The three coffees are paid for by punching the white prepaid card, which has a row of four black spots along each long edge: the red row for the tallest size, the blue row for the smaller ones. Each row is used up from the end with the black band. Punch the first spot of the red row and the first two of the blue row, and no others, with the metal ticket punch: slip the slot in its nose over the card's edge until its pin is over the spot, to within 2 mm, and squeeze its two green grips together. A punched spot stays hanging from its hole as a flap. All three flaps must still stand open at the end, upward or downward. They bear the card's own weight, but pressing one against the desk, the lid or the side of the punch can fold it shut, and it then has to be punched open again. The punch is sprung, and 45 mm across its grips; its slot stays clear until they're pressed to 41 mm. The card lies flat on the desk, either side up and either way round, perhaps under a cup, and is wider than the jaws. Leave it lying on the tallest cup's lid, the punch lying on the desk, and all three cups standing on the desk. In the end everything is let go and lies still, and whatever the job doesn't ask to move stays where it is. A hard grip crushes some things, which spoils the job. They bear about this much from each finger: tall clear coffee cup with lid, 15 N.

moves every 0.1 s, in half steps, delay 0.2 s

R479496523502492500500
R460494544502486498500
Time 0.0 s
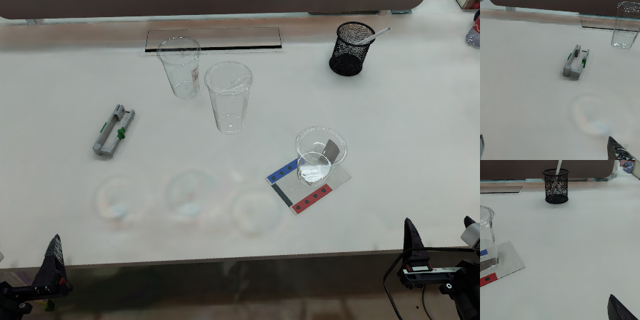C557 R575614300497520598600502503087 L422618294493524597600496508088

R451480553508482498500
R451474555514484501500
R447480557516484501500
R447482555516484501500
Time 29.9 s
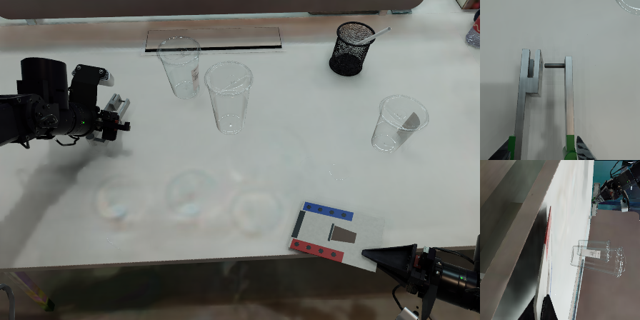C557 R553638293413525543478403511001 L433637365517578560596499473043

R477462513500498506500 L504476432490500469500
R477462515500498506500 L506478426488500467500
R479464515 L508476432490500469500
R479462517500498504500 L508474432490500469500
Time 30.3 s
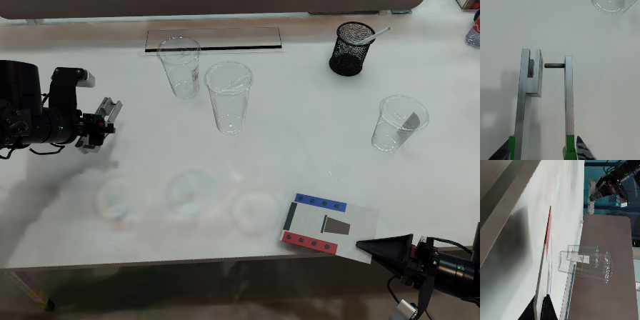C557 R548630295411522540480402509001 L433629354529576559595483475043

R479462519 L508474428488502467500
R481464519500500502500 L510476430488502469500
R479464523502500502500 L514476431488502467500
R474464529502500504500 L516474427488502463500
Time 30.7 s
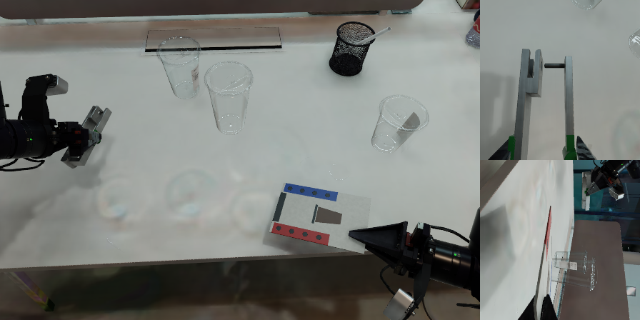C557 R543622297409518537484402508001 L433621341543571556590463478043

R478466529 L517478437490502467500
R476464533504502502500 L521476437488502465500
R470460534504502504500 L528472433486502461500
R476468531 L527480445490502467500
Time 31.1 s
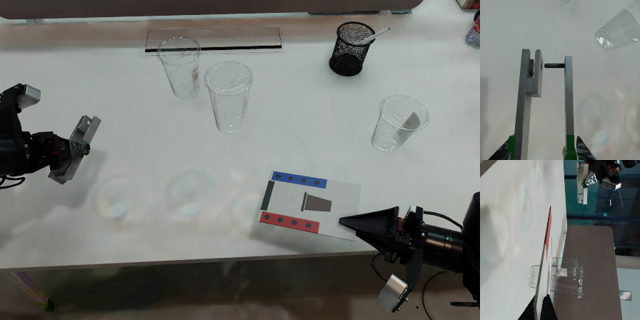C557 R538616300407515534486401507001 L435614330554564554582447480043

R474470537504502504500 L535480450490502465500
R466466544504500504500 L543476444486502459500
R476472535506504502500 L534478460490502467500
R476474539506504504500 L540480462490502465500
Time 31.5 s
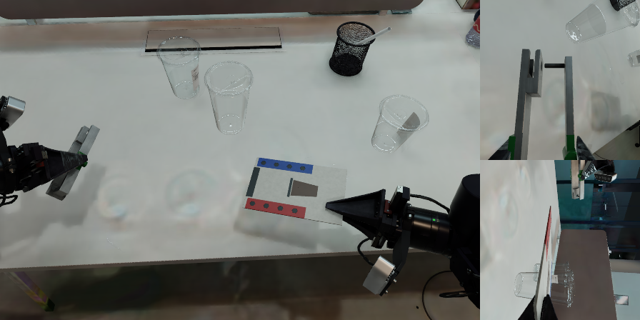C557 R532612304406513531489401507001 L439610322565556552572432483043

R467474548504502504500 L552480457486500459500
R476476539506504504500 L542482470490502467500
R476478539506504504500 L547480477492502467500
R465476546506502504500 L562480471490502461500
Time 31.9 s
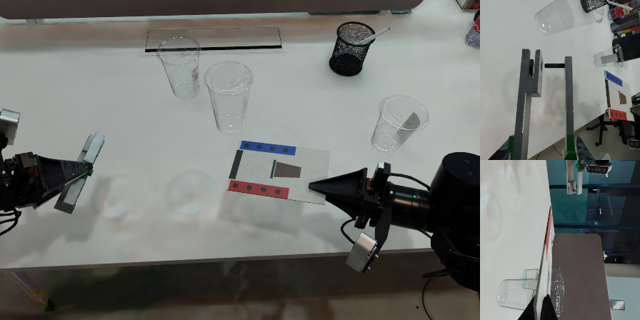C557 R526607311405509529492400505001 L447604315575543551556418488043

R474476539506504504500 L549482477492504467500
R476476539506504504500 L551480483492502467500
R467474546506502506500 L563482479488500463500
R474476541506504504500 L553484483492502469500
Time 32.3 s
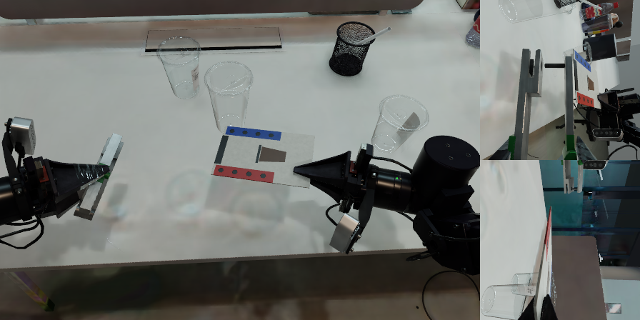C557 R521605316404507527494400505001 L455601311581532550542409491043

R474478537506504504500 L547482489492500471500
R472476541506504506500 L549486487490498471500
R474478541506504506500 L549486487491498473500
R486480527506506504500 L526490495495498484500
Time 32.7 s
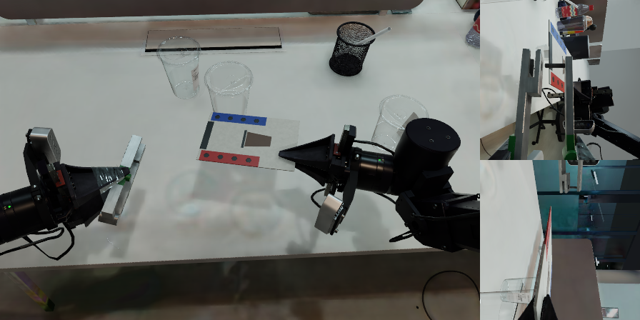C557 R515603322403505524496400504001 L465598308585519549524403495043

R489482523504506502500 L522494497495498486500
R487482525504504504500 L524498495495498486500
R487484525504504504500 L524500495495500486500
R489484521504506504500 L518498497495500488500
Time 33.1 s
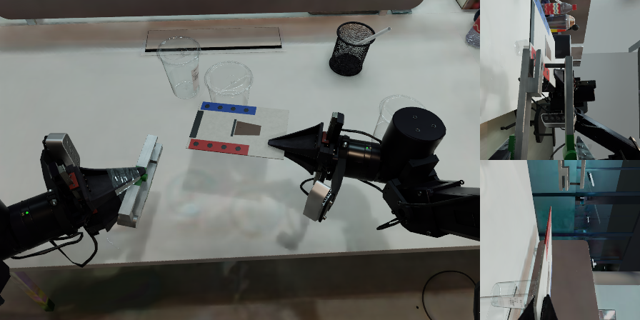C557 R511601326403503523498400503001 L472594306587509549511401498043

R491482522506506502500 L516500497494498492500
R491482522506506502500 L516502497496498492500
R493486520504506502500 L514504499496498492500
R493488520504506502500 L512502499496500492500
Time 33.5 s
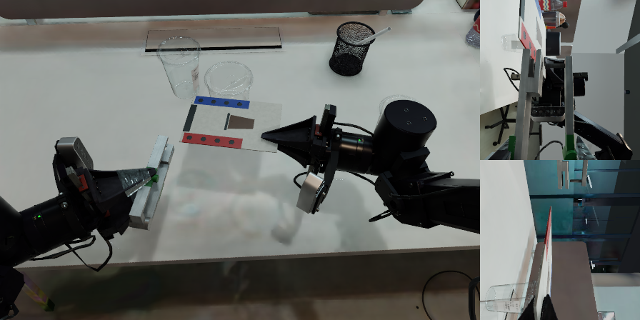C557 R509600328403502522499400502001 L476593305587504549505400500043

R493488518504506502500 L510504499496500494500
R495488516504506502500 L506506500
R499488512504508502500 L502508500
R501490512502508502500 L500510502
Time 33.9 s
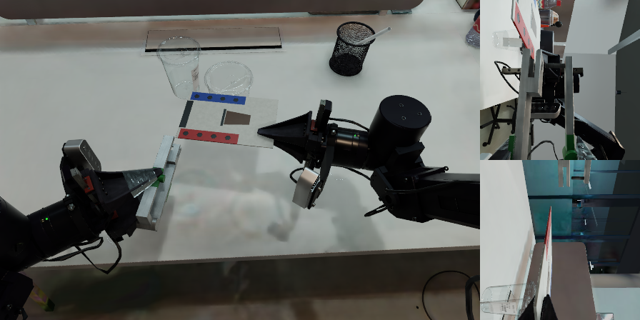C557 R508600329402501522499400502001 L478592304587500548500400500043

R501488510504508502500 L500510500
R501488510504506502500 L500510500
R500490508 L500510500
R500492504 L500506502
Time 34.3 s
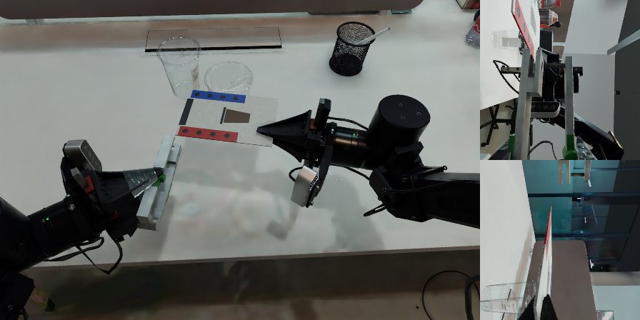C557 R508600330403501523499400502001 L478592304587500549500400501043

R500494502
R500496502
hold
hold
